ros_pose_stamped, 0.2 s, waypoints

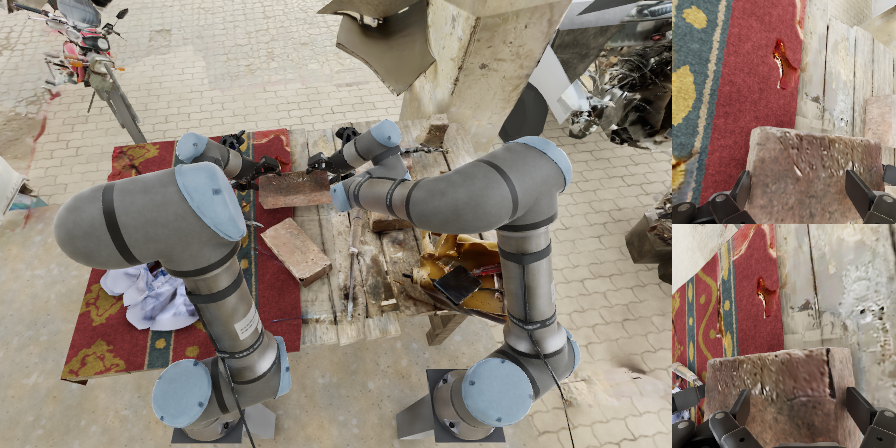R 649 62 94, 16 62 -77, 4 -78 -62, 88. L 625 214 105, 33 -47 -82, 21 -81 55, 88. Camera -106 16 990, 54 -1 -84, 0 -100 1
right_pose: {position: {x: 0.6493, y: 0.0619, z: 0.0937}, orientation: {x: -0.941, y: 0.009, z: -0.080, w: 0.329}}
right_gripper: {position: 0.0876}
left_pose: {position: {x: 0.6250, y: 0.2142, z: 0.1048}, orientation: {x: 0.942, y: 0.149, z: 0.135, w: 0.269}}
left_gripper: {position: 0.0876}

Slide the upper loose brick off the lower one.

right_pose: {position: {x: 0.6532, y: 0.0699, z: 0.0808}, orientation: {x: -0.938, y: 0.003, z: -0.083, w: 0.338}}
right_gripper: {position: 0.0872}
left_pose: {position: {x: 0.6305, y: 0.2081, z: 0.0869}, orientation: {x: 0.941, y: 0.145, z: 0.136, w: 0.275}}
